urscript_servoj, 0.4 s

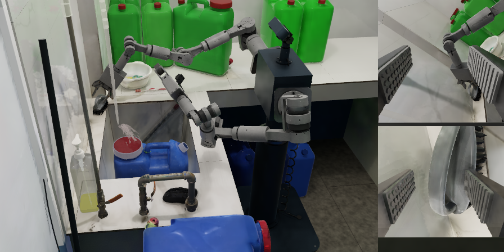R joints -14 95 115 -40 -22 79 114, 793 -227 72, 54 -17 -82, -79 24 -57, 53. L joints 5 111 -139 -113 -49 114 74, 488 124 373, 31 -95 9, -51 -25 -82, 58. Camera 533 1560 1096, -9 -82 -56, -99 11 0
servoj([-0.2483, 1.6563, 2.0068, -0.7031, -0.3798, 1.3795, 1.9830]) # right
rq_move(87) # right
servoj([0.0917, 1.9392, -2.4292, -1.9755, -0.8583, 1.9812, 1.2973]) # left
rq_move(70) # left

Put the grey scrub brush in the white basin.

servoj([-0.2493, 1.6524, 2.0095, -0.6853, -0.3797, 1.3582, 1.9865]) # right
rq_move(217) # right
rq_move(66) # left
